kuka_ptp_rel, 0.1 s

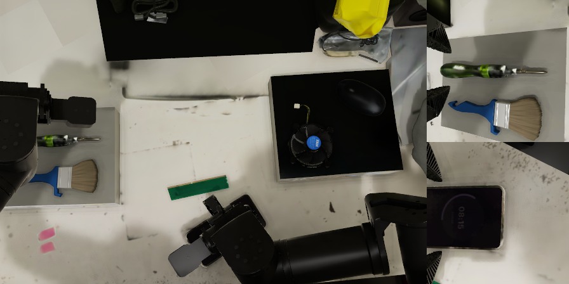R joints -31 -13 94 -92 37 63 60, 225 6 -3, 1 0 -100, 93 38 0, 93. L joints -54 48 -75 -84 -36 31 -79, 489 371 152, 5 30 -95, -99 17 0, 50. Camera 214 40 1117, 19 -4 -98, -20 -98 0

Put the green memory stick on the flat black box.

R: PTP_REL {A1 0.00, A2 0.00, A3 -0.07, A4 0.05, A5 0.00, A6 -0.05, A7 0.03}
R: GRIP(94.6)
L: GRIP(50.4)
